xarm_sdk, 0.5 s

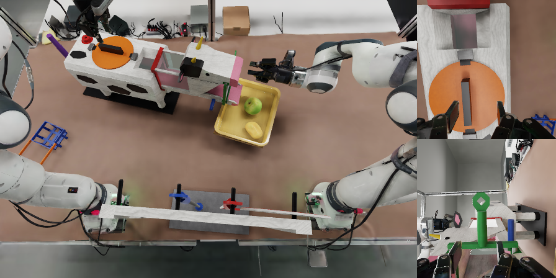R 530 -167 280, 24 97 0, 0 0 -100, 47. L 553 412 455, -7 3 -100, -96 29 7, 51. Camera -85 10 1040, 35 2 -94, 0 -100 -2
right.set_servo_cartesian([530.1, -167.0, 280.4, -90.1, 0.1, -14.0])
right.set_gripper_position(476)
left.set_servo_cartesian([552.6, 412.2, 455.3, 175.7, 0.4, -106.7])
left.set_gripper_position(511)

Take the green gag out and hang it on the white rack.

right.set_servo_cartesian([543.7, -143.6, 273.6, -90.0, 0.4, -14.6])
right.set_gripper_position(470)
left.set_servo_cartesian([499.9, 366.7, 494.2, 166.1, 2.5, -98.7])
left.set_gripper_position(513)
